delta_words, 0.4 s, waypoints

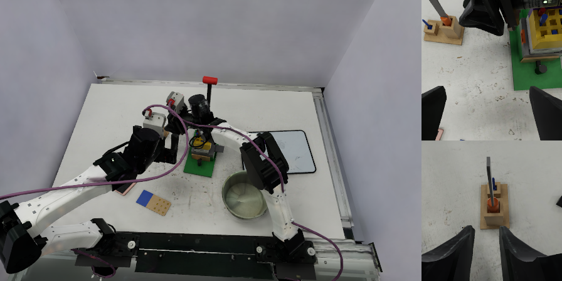R -159 814 591, -87 33 35, 39 6 92, 25. L -160 741 450, 21 52 83, 97 1 -25, 91. Camera 935, 1 84 54, 100 -1 0

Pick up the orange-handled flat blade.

R left 4 up 15 away 11 tipaway 4 cw 3 tipleft 2 open 1 L right 0 open 1
